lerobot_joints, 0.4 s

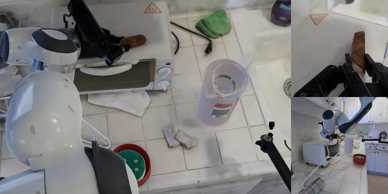R joints 10 32 -4 -95 -68 122 -63, 744 -80 224, 33 -77 -55, -92 -39 0, 28. Camera 129 -67 1076, 46 -6 -89, -12 -99 0
{"j1.pos": 10.2, "j2.pos": 32.4, "j3.pos": -3.7, "j4.pos": -94.8, "j5.pos": -67.9, "j6.pos": 122.2, "j7.pos": -62.8, "grip.pos": 32}

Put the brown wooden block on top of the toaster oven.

{"j1.pos": 10.2, "j2.pos": 34.2, "j3.pos": -4.0, "j4.pos": -92.7, "j5.pos": -67.3, "j6.pos": 122.8, "j7.pos": -63.7, "grip.pos": 7}
